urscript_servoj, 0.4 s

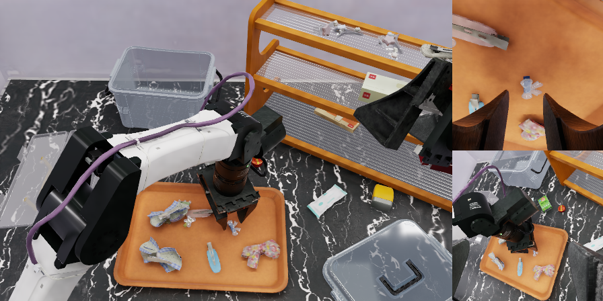R joints 5 47 63 -30 -21 27, 261 -205 362, 88 43 -21, 28 -82 -49, 92. L joints -45 134 112 -66 -9 -69, 317 -14 29, 14 9 -99, 42 -91 -2, 31. Camera -115 -3 734, 65 0 -76, 1 -100 0
servoj([0.0843, 0.8182, 1.1063, -0.5199, -0.3688, 0.4633]) # right
rq_move(0) # right
servoj([-0.7811, 2.3449, 1.9532, -1.1472, -0.1601, -1.1980]) # left
rq_move(170) # left

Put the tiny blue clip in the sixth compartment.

servoj([-0.7800, 2.3488, 1.9251, -1.1019, -0.1460, -1.1974]) # left
rq_move(171) # left
